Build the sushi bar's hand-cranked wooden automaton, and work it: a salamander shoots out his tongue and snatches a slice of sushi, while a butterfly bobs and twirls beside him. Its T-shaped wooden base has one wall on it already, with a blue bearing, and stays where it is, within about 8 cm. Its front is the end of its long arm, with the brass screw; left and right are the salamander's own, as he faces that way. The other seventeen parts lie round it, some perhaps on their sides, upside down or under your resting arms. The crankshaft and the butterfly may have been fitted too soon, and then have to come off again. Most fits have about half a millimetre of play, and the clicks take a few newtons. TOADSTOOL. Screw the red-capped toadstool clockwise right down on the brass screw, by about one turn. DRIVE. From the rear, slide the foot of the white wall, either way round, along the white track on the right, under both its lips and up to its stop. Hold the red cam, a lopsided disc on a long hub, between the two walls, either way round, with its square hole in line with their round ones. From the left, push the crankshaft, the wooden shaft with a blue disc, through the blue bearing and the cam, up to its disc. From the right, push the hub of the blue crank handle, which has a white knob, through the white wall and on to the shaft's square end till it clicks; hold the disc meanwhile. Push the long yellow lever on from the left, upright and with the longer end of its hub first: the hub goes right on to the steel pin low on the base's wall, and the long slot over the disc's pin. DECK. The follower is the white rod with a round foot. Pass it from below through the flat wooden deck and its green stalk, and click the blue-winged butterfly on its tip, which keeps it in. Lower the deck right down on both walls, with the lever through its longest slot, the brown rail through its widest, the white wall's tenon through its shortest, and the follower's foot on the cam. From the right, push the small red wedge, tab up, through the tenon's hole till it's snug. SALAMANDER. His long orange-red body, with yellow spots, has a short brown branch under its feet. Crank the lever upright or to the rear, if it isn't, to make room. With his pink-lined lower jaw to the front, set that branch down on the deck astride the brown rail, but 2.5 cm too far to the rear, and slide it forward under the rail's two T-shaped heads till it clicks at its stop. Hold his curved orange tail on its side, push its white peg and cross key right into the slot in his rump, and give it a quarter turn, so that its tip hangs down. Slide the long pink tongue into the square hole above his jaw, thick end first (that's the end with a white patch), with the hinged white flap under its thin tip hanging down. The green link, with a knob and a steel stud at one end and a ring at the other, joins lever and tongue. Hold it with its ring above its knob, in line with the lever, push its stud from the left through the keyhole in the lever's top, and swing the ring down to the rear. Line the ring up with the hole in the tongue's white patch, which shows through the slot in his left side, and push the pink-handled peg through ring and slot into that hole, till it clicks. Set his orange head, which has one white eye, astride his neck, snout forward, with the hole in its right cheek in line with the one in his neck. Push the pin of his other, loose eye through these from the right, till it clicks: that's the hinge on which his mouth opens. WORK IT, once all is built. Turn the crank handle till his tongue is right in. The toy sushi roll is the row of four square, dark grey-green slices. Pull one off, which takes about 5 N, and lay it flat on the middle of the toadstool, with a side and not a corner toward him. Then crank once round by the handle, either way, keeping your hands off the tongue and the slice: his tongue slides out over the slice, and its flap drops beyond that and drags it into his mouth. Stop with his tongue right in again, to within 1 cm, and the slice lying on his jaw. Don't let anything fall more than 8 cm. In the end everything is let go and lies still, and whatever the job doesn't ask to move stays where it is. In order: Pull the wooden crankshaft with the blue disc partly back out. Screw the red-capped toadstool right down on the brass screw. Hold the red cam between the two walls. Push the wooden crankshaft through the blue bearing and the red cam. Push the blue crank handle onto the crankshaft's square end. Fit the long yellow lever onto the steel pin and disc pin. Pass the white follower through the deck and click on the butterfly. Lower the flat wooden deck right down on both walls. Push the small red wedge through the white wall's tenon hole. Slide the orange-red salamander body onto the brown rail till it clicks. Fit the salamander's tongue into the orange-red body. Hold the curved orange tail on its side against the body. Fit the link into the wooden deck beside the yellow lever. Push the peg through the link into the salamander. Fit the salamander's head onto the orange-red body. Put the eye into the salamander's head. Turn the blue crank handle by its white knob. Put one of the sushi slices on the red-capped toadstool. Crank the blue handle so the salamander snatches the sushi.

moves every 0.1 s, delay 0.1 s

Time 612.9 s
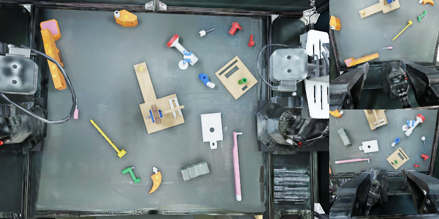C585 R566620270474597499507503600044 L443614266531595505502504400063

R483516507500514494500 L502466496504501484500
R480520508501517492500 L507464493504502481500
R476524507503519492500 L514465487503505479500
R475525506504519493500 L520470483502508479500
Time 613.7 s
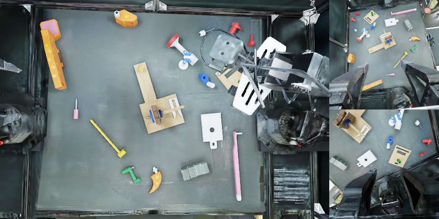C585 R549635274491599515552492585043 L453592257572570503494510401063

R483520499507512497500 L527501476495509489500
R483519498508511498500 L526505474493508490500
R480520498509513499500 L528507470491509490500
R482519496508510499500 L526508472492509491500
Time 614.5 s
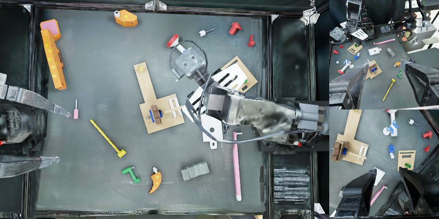C585 R535649271499594534576479561043 L471593240587545478478496403063

R479520490512510504500 L523519467487505493500
R480520490511509504500 L522520468488505494500
R480518488511507506500 L520523469487504495500
R480519487511507507500 L521528471486502496500
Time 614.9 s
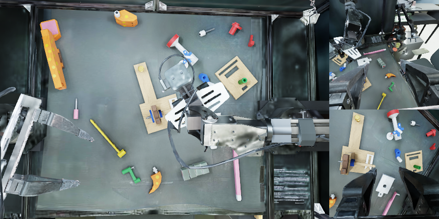C585 R527656268498590544585478548043 L478597230589532469472485405063

R479519486511507508500 L522533470485502497500
R480520484511506508500 L519537472486500498500
R480518482511505509500 L516542476487498500500
R480518481511504510500 L515544477488497501500
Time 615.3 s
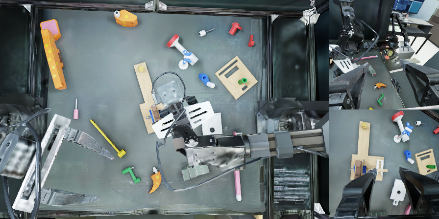C585 R519664262494584554591482537043 L485607222591522465472471408063

R487511486508502507500 L510533483492498501500
R487512485507501508500 L507536487494497503500
R485514483508502510500 L506542489494495504500
R482518478509502512500 L505548486494495504500
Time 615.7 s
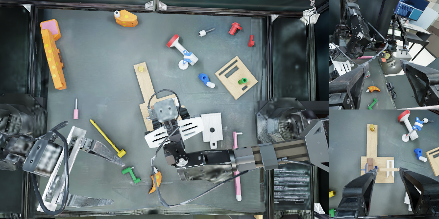C585 R513670256488578561594490531043 L488618218593519468478460411063

R487512482507500508500 L503537489497497503500
R491510489505499506500 L501538492499496503500
R492510495504499507500 L499543495499495504500
R491514496504500507500 L497549493499494505500
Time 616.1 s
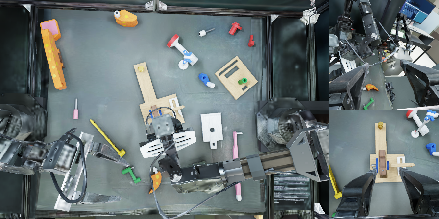C585 R509676251482574565595497530043 L489629216594519473484456412063

R494509496504499505500 L497539493499495505500
R498502496503498502500 L494539497501495505500
R500497497502498501500 L492545500502494506500
R501496499 L491550501503493506500
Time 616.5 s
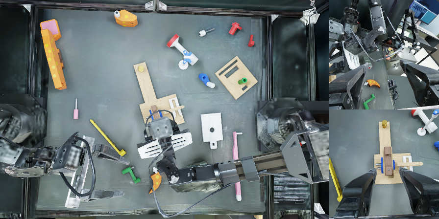C585 R507679250479573566595500530043 L488641216595523481494454412063

R501496499 L492538499503495505500
R502496500 L490537502504495504500
R501496499 L487542506506494505500
R501496499 L484547507507494505500
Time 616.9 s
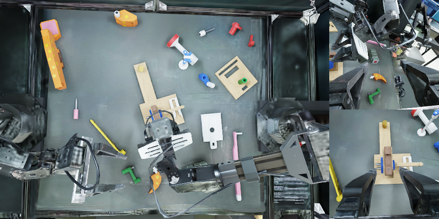C585 R507679250479572566595500531043 L486653218596528490503456410063

R501496499 L487537504506496504500
R500496500 L485534508507495504500
R500496501 L483537513509494504500
R500496500 L479542516511493504500
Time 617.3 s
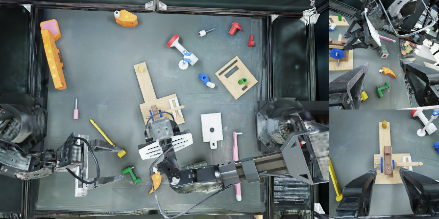C585 R507679250479571567595500531043 L482664221595531500512462408063

R500497500 L483532512509496503500
L483528515511495502500
L481530521514494502500
L481529522514494502500
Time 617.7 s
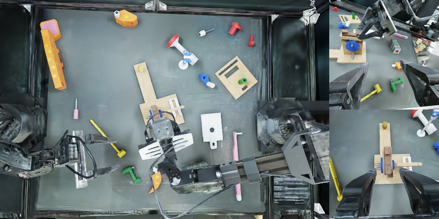C585 R507678250478571567595500531043 L477673228594532512521474406063

L482527527517494501500
L483526532520493500500
L500523530517495499500
L516520525513497500500
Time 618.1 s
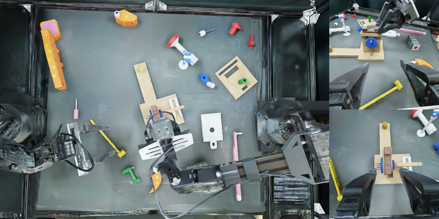C585 R507678250478571567595500531043 L475680237593528525529491405063

L523517523510498500500
L528514521506499500500
L528514517503501501500
L526514516
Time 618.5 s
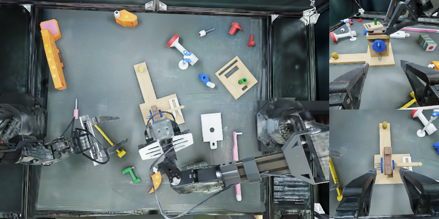C585 R507678250478571567595500531043 L484685245592526530531499405063

L521513512
L513509506
L510508504
L509507504
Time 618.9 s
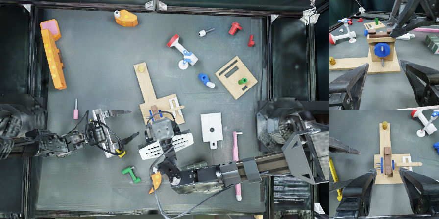C585 R507678250478571567595500531043 L491688248592526530531500405063

L508507506
L506506506
L505505504
L505505503
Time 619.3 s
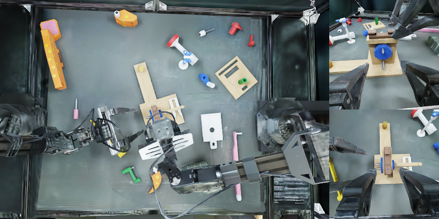C585 R507678250478571567595500531043 L494690250592526530531500405063

L505505503500500502500
L505505504
L502505503
L500502501
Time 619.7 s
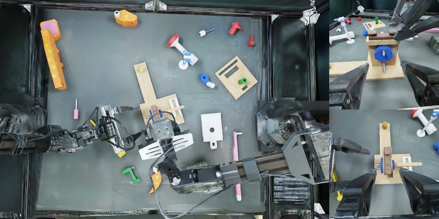C585 R507678250478571567595500531043 L496691252591527530531499405063

L498502500
L498502499
L498502500
L498502500
L498501500
L498501500
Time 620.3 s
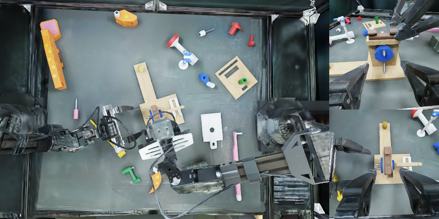C585 R507678250478571567595500531043 L496691252591527530531500405063

L498501500
hold
hold
hold
L498501501
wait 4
R501504496
R502509491501500501500
R500512495 L507501502
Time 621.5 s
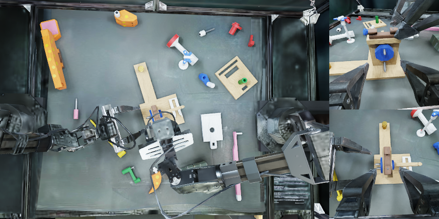C585 R508679250478571567595501530043 L496691252591528530531500405063

R498514501 L513501503
R498513504 L512502504
R499513506 L514500503
R499512508 L515500503
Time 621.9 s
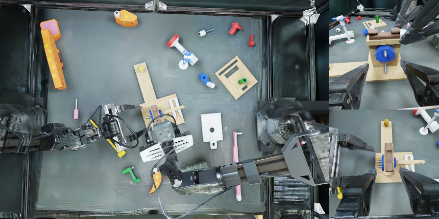C585 R507681249476571566595502532043 L499692253591528530531500405063

R500512509 L514501503
R500511507 L510500502
R501510504501501498460 L510499502
R501508504501501498460 L511500502
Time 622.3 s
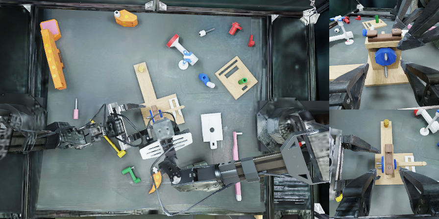C585 R507682250476571567595502532028 L501693253591528530531501405063

R501508504501502498473 L512500502
R499510503500501499481 L509499502500500499460
R499512502500501499481 L507498501500500499460
R500512503500501498481 L505498500499500499460
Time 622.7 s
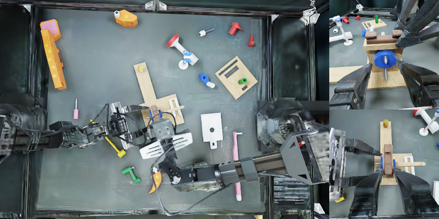C585 R507682250476570567595502532020 L503694254591528529530501405043

R500511503 L505498502499499499460
R499511502 L505497502499499498460
R499511502 L505498502499499499460
R500511503 L504498502
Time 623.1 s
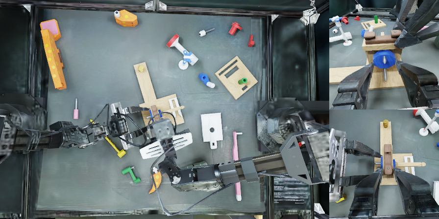C585 R507682250476570567595502532020 L503694254591528529530501405043

R500512503 L504498502
R500512502 L504498501
R500511503 L504498502
R500511503 L504498502
R500511503 L504498501
R500511503 L504498501
R500511502 L504498502
R499511502 L504498501
R500511503 L504498501
R500511503 L502499500
R500511503 L500499500
R499511502 L498499500500499499490
R500511503 L496499498
R500511503 L494499498
R500511503 L492500498
R500511503 L492499497
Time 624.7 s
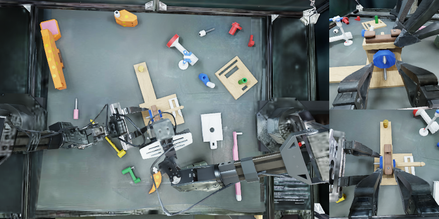C585 R507682250476570567595502532020 L502694253591528530531501405043

R500511503 L492499497
R500511503 L492498497
R500511503 L491499497
R500511503 L490499496
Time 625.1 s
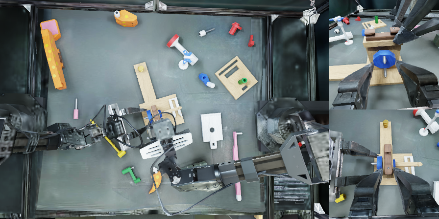C585 R507682250476570567595502532020 L500694253592527530531502405043

R500511503 L491498496
R500512502 L491499497
R500511503 L491499497
R500511503 L490500497
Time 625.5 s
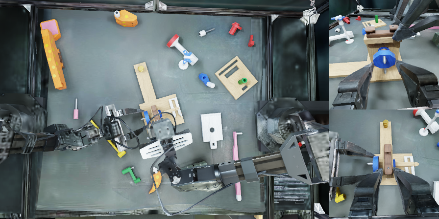C585 R507682250476570567595502532020 L498694252592527530531502405043

R500511503 L491500497499499499490
R500511503 L491501497
R500511503 L491501497500499498490
R500511503 L491501496
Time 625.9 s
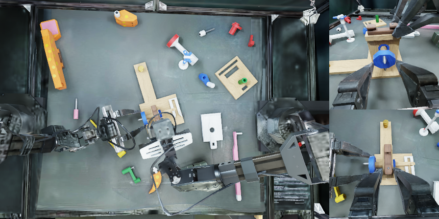C585 R507682250476570567595502532020 L495694251592526531531501405043

R500512503 L491502497
R500511503 L493502498
R499511502 L496501499
R500512503 L497501500
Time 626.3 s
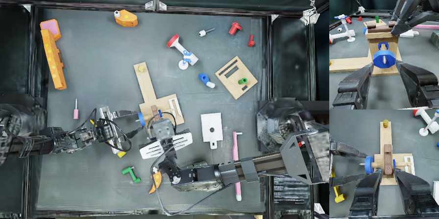C585 R507682250476570567595502532020 L494694251592525531532502405043

R500511503 L497502499
R500512502 L497501499
R500511503 L498501499
R500511502 L498501500
R500511502 L498501500
R500512503
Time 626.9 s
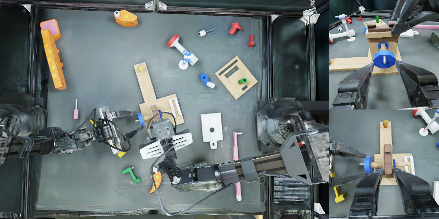C585 R507682250476570567595502532020 L493694251592525531532501405043

R500512503
R500512502
R500512502
R500512503
R500506501500501499490
R500500500500500500490
R500500500500500500517 L500500499500500499515
R500501500500500500517 L500501500500500499515
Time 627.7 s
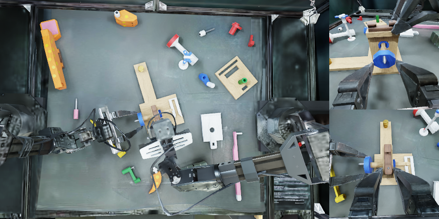C585 R507682250476570567595502532022 L493694251592525531532501405044

R500501500500500500514 L500500499500501500513
hold
hold
hold
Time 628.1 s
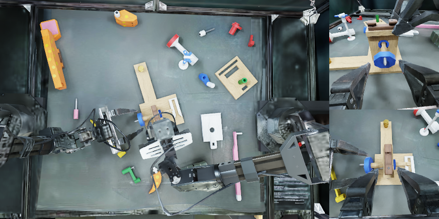C585 R507682250476570567595502532036 L493695251592525531532501405057

L501498501
R501495495 L494496498
R503491491 L487495497
R504488487 L485493494
